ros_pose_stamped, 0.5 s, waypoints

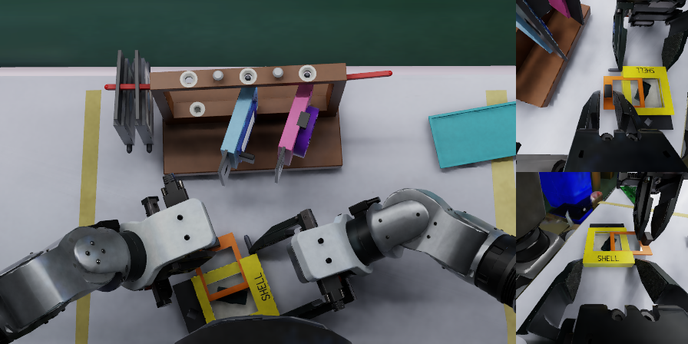R 151 -2 17, -32 83 -45, 93 36 0, 72. L 191 67 25, 20 -61 -77, -93 -35 4, 18. Camera 87 5 847, 22 1 -98, 0 -100 -1
right_pose: {position: {x: 0.1513, y: -0.0025, z: 0.0169}, orientation: {x: -0.483, y: -0.702, z: -0.294, w: 0.432}}
right_gripper: {position: 0.0719}
left_pose: {position: {x: 0.1913, y: 0.0665, z: 0.0250}, orientation: {x: 0.777, y: -0.530, z: 0.270, w: 0.207}}
left_gripper: {position: 0.0176}

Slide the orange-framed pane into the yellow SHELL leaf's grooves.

right_pose: {position: {x: 0.1535, y: -0.0028, z: 0.0170}, orientation: {x: -0.488, y: -0.700, z: -0.295, w: 0.428}}
right_gripper: {position: 0.0306}
left_pose: {position: {x: 0.1685, y: 0.0576, z: 0.0254}, orientation: {x: 0.776, y: -0.531, z: 0.270, w: 0.205}}
left_gripper: {position: 0.0161}
